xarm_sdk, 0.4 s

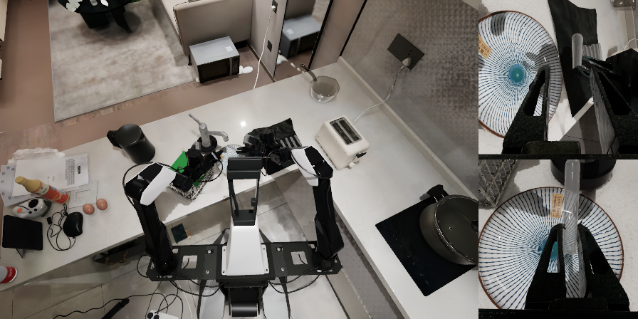R 435 13 106, 30 84 -45, 94 -34 0, 10. L 409 102 141, 74 -54 -40, 1 -59 81, 30. Camera -96 26 1042, 46 -1 -89, -2 -100 0
right.set_servo_cartesian([434.9, 12.9, 106.2, -179.6, -63.2, 70.0])
right.set_gripper_position(84)
left.set_servo_cartesian([408.6, 101.9, 140.6, 116.5, -25.4, 42.0])
left.set_gripper_position(249)

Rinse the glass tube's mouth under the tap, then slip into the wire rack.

right.set_servo_cartesian([432.7, 19.6, 107.0, -179.6, -63.9, 71.6])
right.set_gripper_position(0)
left.set_servo_cartesian([418.0, 90.9, 139.0, 116.8, -22.2, 44.3])
left.set_gripper_position(255)
